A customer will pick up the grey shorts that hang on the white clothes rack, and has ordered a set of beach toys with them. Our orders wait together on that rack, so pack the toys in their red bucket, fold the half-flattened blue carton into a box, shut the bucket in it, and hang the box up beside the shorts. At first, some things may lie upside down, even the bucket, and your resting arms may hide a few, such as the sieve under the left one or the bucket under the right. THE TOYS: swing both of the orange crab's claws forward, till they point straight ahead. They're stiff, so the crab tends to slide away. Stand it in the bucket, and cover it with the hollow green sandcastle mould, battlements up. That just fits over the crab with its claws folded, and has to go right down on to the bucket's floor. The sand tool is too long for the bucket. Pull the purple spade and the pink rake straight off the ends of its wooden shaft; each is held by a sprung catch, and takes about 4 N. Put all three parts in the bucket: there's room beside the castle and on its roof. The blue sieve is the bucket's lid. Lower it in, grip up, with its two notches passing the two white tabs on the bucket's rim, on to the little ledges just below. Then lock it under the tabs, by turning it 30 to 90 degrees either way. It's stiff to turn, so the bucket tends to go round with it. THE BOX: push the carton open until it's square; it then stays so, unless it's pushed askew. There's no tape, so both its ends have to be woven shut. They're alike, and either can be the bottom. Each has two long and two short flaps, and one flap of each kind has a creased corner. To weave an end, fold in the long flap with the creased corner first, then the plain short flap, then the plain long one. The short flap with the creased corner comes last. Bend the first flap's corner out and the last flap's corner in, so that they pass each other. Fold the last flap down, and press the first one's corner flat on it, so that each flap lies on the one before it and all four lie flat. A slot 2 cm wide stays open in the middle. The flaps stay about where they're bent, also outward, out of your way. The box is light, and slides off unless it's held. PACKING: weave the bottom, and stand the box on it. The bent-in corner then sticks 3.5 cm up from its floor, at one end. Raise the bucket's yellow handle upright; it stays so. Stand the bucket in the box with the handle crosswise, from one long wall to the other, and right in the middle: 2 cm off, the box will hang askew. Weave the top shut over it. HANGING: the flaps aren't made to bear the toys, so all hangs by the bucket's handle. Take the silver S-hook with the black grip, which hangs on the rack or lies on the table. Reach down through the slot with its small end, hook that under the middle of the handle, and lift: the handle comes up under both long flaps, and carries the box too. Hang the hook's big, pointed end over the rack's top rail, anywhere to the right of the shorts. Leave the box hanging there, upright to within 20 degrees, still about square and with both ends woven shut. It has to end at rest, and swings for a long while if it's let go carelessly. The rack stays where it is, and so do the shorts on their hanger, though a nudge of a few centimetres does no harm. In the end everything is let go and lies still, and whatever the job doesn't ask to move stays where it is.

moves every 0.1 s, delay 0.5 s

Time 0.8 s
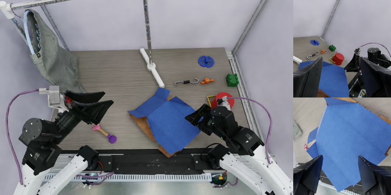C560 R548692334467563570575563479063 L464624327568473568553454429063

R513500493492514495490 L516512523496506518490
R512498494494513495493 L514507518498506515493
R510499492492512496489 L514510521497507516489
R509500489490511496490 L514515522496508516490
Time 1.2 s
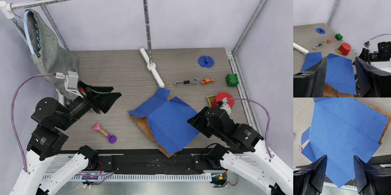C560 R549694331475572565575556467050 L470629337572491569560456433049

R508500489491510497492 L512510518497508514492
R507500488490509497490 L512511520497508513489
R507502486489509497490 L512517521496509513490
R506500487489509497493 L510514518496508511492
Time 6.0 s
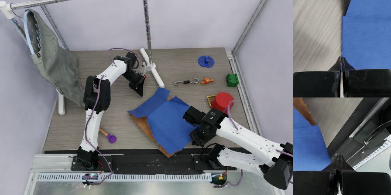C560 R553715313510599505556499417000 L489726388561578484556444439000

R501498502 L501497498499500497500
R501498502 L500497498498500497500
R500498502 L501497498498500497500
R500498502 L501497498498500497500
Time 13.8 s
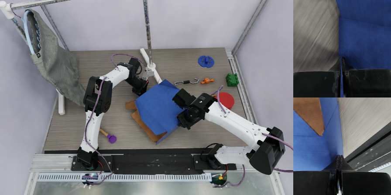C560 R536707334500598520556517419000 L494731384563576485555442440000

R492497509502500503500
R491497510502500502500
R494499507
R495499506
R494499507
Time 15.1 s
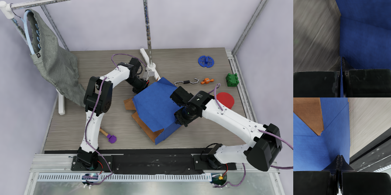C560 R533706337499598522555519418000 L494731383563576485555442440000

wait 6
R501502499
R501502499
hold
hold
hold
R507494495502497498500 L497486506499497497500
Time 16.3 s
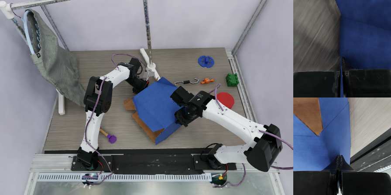C560 R533706337498598522554519418000 L494731383563576484556442440000

R514486490504494497500 L493473511497493495500
R521480486506492495500 L491460517496490494500
R518483489510487495500 L493451527499485490514
R514490493513484493500 L494448535502480487506
R510498494509486493500 L495460529504483489505
R509501496509485492500 L497460531504482489500
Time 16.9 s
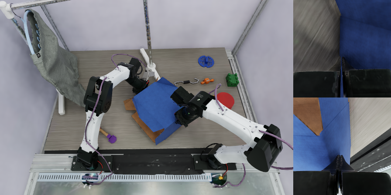C560 R534705337497597524555521419000 L494730382563576483556441442000

R509499498511484492500 L498462530503481489506
R508499497509485492500 L498473526501484491507
R507497497511484492500 L496469529502481491513
R507497499513483492500 L496464533503479490509
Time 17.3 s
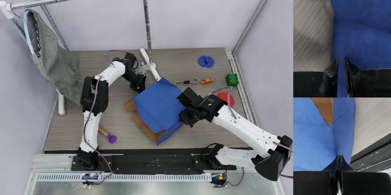C560 R537699337494593536560532427000 L492719386569571488559434453006

R507500498510486492500 L496469529503482492506
R507498499512484492500 L495464535505480492508
R506496501513483492500 L493462539505477492507
R505499501510486493500 L493471535505480494505
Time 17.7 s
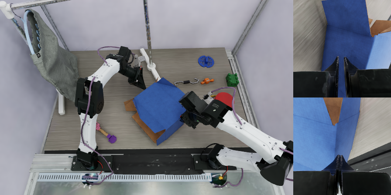C560 R538697338491588547570539440000 L493708392577564500560429464009

R505498501511485493500 L492467536505478493508
R504497502512484493500 L491463538506476493507
R504500501511486493500 L491470536506479494506
R502498500511484494500 L491464538506477493508
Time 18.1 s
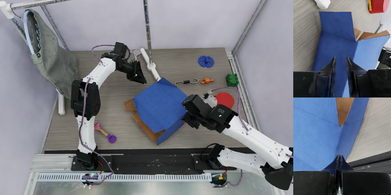C560 R539696338488583555577543453000 L493700396579560510560424475019

R499497499511481495500 L491459540507476492508
R498499499509483495500 L490465537506477494505
R498497499511481495500 L490461528506475493507
R498496500513479495500 L489457519506473491507
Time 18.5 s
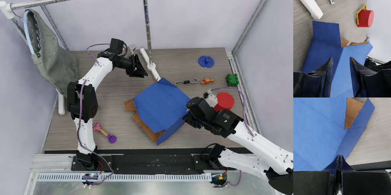C560 R540695339482576563583546469000 L493690400581554522558419486029

R498496501515477495500 L488464502505470490513
R497495502517476495500 L489468490507469489508
R494495501513480496500 L491476496508475491506
R492493501513479496500 L494480495509475490508
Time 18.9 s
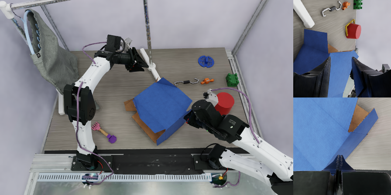C560 R541693339475568569587547486000 L494681405580549534553415496036

R492494501513478495500 L493485497509473489507
R493496500511481496500 L491495499507476492505
R492494499513479496500 L491490494508474490508
R490493499515477496500 L490482494510472489508
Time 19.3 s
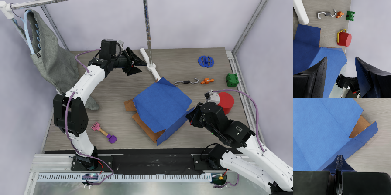C560 R543691341467557575589545505000 L491675398575546548547412512049

R491495499512480497500 L490487497509475491506
R491493499513479497500 L489488493508477492507
R488491498513478497500 L488487494508478493506
R489492498513478497500 L487496490506479494505
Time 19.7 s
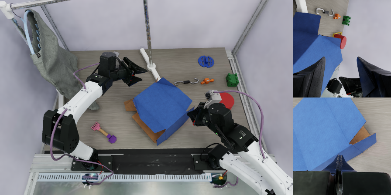C560 R544689342459549577589540522000 L491675388569543559538410521057

R489492497513478498500 L488498483505483496500
R488492496513478498500 L487497483506486498500
R488493496513478498500 L486501480505488500500
R487493494511480498500 L487504487504489501500
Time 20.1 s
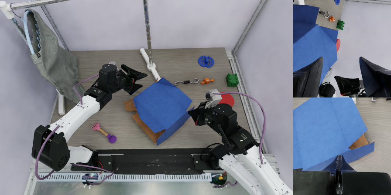C560 R545688344452541578587534536000 L490674378562538569529407524067

R487493495511479498500 L488506485503489501500
R488493495512479498500 L489507482503489502500
R490494496513479498500 L489508475503490502500
R489496495509481499500 L489504486503490502500
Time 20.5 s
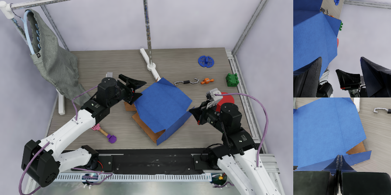C560 R546687346445534576583527549000 L490675367558535573524406525069

R488495494510480499500 L488505488503489501500
R488494495510479499500 L489510488503488502500
R490495496512479498500 L489516478502489503500
R490497495508482499500 L490509487503489502500
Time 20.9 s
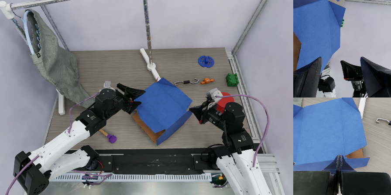C560 R546685347437527573578519560000 L489676355558534574524406525069

R489496493509481499500 L488514495504487501500
R490495493510480499500 L489523498504486501500
R492495494511480498500 L490532494503487502500
R492497494509482499500 L492522497504488500500
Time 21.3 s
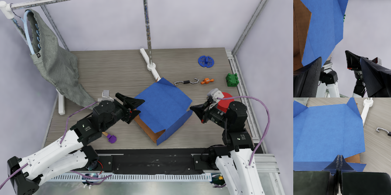C560 R547684348431521569572511569000 L488677343559534573525406524069

R490499492505485500500 L492514508505487499500
R490499491502489501500 L493512514505487498500
R491501491499491502500 L495514514505489499500
R492503492497493502500 L498510512505491498500
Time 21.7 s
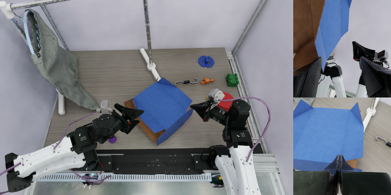C560 R547682349424517563564502576000 L488683334559534573526406523069

R493504492496494502500 L500503512506491496500
R493504493496494502500 L500499512506491495500
R493504493496494502500 L500498512506492496500
R493504493495494502500 L499498512506492496500
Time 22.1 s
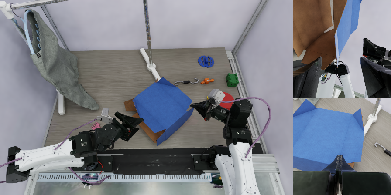C560 R546681349420514559559496581000 L486690330558536574527407524069

R493504493495495502500 L499498512506492496500
R494504493495495502500 L499499512505492496500
R494504493495495502500 L499496513505492496500
R494504493495495502500 L498493514505491496500
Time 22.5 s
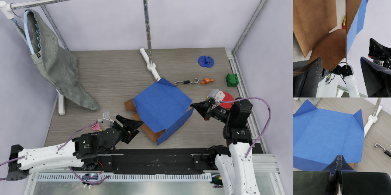C560 R546681349420513558558496581000 L487695329557536574528407523069

R493504493495495502500 L498491514505491497500
R493504493495495502500 L498492514505491497500
R494504493495495502500 L498493513505492497500
R494504493495495502500 L498492513505492497500
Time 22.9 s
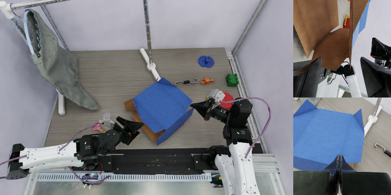C560 R546681349420513558558496581000 L487698328558535573528407523069

R494504493495495502500 L498493513505492498500
R493504493495495502500 L498493513505492498500
R494504493495495502500 L498493513505492498500
R494504493495495502500 L498493513505492498500
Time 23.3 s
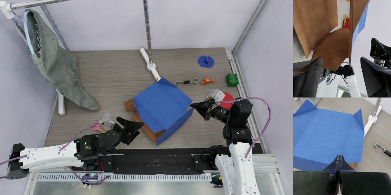C560 R546681349420513558558496581000 L487698328558534574527406522069

R494504493495495502500 L498493513505492498500
R493504493495495502500 L498493513505492498500
R493504493495495502500 L498494512504492498500
R494504493495495502500 L498495510503494498500
R494504493495495502500 L498496507503496499500
R494504493495495502500 L498496505502497499500
R494504493495495502500 L498497505502497499500
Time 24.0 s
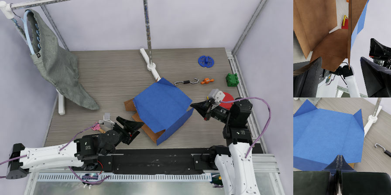C560 R546681349420513558558496581000 L487697329557533575526406522069

R494504493495495502500 L498497504502497499500
R493504493495495502500 L498497504
R493504493495495502500 L498498504
R494504493495495502500 L498498504
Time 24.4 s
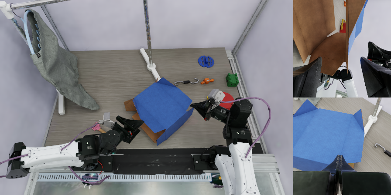C560 R546681349420513558558496581000 L487696330555532577525405521069

R494504493495495502500 L498499503
R494504493495495502500 L498498503
R493504493495495502500 L498498503
R494504493495495502500 L498498503
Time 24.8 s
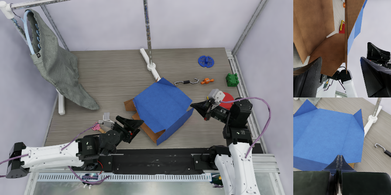C560 R546681349420513558558496581000 L487696331554531578524405521069

R494504493495495502500 L498498503
R494504493495495502500 L509501507505495497500
R493504493495495502500 L519503511509492495500
R494504493495495502500 L526506517511490493500
R494504493495495502500 L528500522513488490500
R494504493495495502500 L527483526513488484500
R493504493495495502500 L525473525513489481500
R493504493495495502500 L516469519511491482500
R494504493495495502500 L514468518510492482500
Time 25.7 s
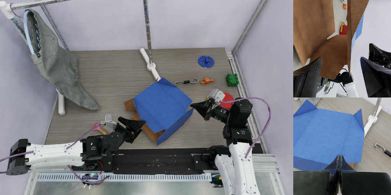C560 R546681349420513558558496581000 L491703332551530580527405518069

R494504493495495502500 L512470517508493484500
R494504493495495502500 L510476516507494487500
R493504493495495502500 L510478516506494489500
R494504493495495502500 L509476516506494489500
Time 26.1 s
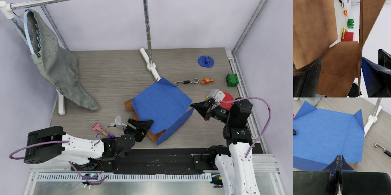C560 R546681349420513558558496581000 L500707337546521586522403512069

R494504493495495502500 L510478516506494490500
R494504493495495502500 L509482515505495491500
R493504493495495502500 L506483513504495493500
R494504493495495502500 L504485509502497494500
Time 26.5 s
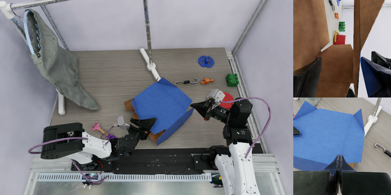C560 R546681349420513558558496581000 L502705339545513588514401507069

R494504493495495502500 L502488505501499494500
R494504493495495502500 L502491505501499496500
R493504493495495502500 L502491505501499496460
R494504493495495502500 L502492505500499497460
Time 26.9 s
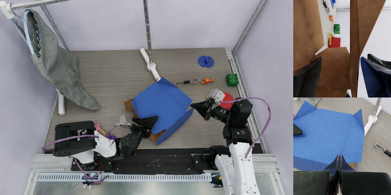C560 R546681349420513558558496581000 L505704341543508590509401505069

R494504493495495502500 L501493505500499497460
R494504493495495502500 L501494505500499497468
R493504493495495502500 L502494505500499498472
R493504493495495502500 L501497505500499499487
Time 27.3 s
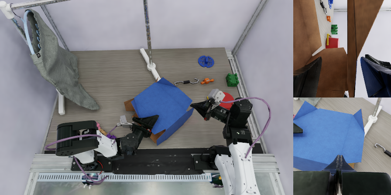C560 R546681349420513558558496581000 L505702341543507590507400504060

R494504493495495502500 L500503505500499503500
R494504493495495502500 L500503505500499503500
R494504493495495502500 L500503505500499503500
R494504493495495502500 L500503505500499503498
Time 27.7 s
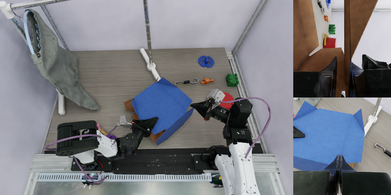C560 R546681349420513558558496581000 L505701341543505590503400504008

R493504493495495502500 L500503505500499503498
R493504492495495502500 L500503505
R494504493495495502500 L500503504
R494504493495495502500 L501503503
R494504493495495502500 L501503501
R493504493495495502500 L501503501
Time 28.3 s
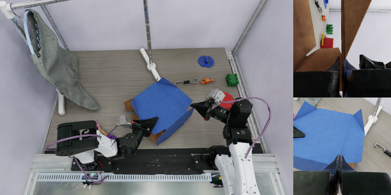C560 R546681349420513558558496581000 L505700342543504590502400503003

R493504493495495502500 L501504501
R494504493495495502500 L501504501
R494504493495495502500 L501503501
R494504493495495502500 L501504501
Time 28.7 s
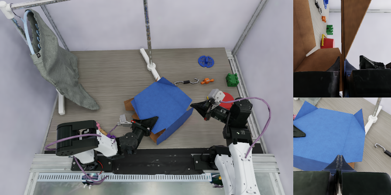C560 R546681349420513558558496581000 L506700342543504590502400503003

R494504493495495502500 L501504501
R494504493495495502500 L501503501
R493504493495495502500 L501503501
R493504493495495502500 L501504501
R494504493495495502500 L501503501
R494504493495495502500 L501504501
R494504493495495502500 L501503501
R493504493495495502500 L501503501
R494504493495495502500 L501504501
R494504493495495502500 L501504501
R494504493495495502500 L501504501
R493504493495495502500 L501503501
R493504493495495502500 L501503501
R494504493495495502500 L501504501
R494504493495495502500 L487498501499501504498
R494504493495495502500 L473493500499502506498
R494504493495495502500 L471493500499502506498
R494504493495495502500 L467490503500502506498
R493504493495495502500 L471489506500504505498
R493504493495495502500 L472489507500505505498
R493504493495495502500 L479483506500513502498
R494504493495495502500 L492483502500522501498
R494504493495495502500 L500487500500530502498
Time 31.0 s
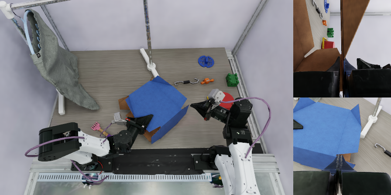C560 R546681349420513558558496581000 L498696344542505591505400504002

R495504493495495502500 L506483496500535500498
R495504493495495502500 L509475493503539497498
R494504493495495502500 L511463491507542493498
R494504493495495502500 L509463490509543492498
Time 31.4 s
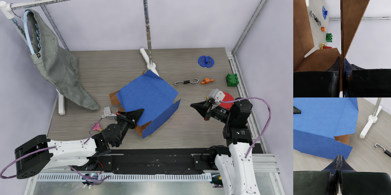C560 R546681349420513558558496581000 L486690350542506590507400503003

R494504493496495502500 L508468488511544492498
R495504494496496502500 L506471486513544492498
R494504494496495502500 L504475484515543493498
R494504493496495502500 L502480482516543493498
